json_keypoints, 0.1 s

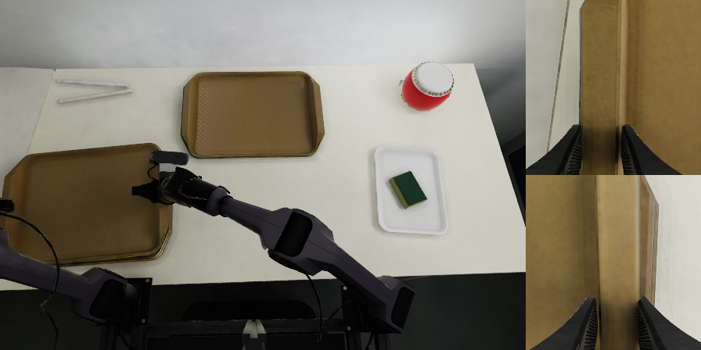R 260 236 88, 23 41 -88, 14 -91 -39, 25. L 206 644 78, 29 -11 -95, 13 -98 16, 27. Camera -12 -13 942, 36 -1 -93, 3 -100 2
{"right": {"points": [233.2, 186.4, 193.4, 257.0, 256.7, 96.4, 263.5, 215.3, 78.7]}, "left": {"points": [171.4, 657.9, 191.8, 209.4, 621.4, 81.4, 203.3, 667.3, 74.1]}}

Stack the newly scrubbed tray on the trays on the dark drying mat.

{"right": {"points": [226.7, 186.6, 186.3, 250.7, 243.5, 82.9, 252.7, 225.2, 75.2]}, "left": {"points": [176.4, 658.5, 186.9, 213.2, 638.1, 74.1, 211.0, 657.8, 71.6]}}
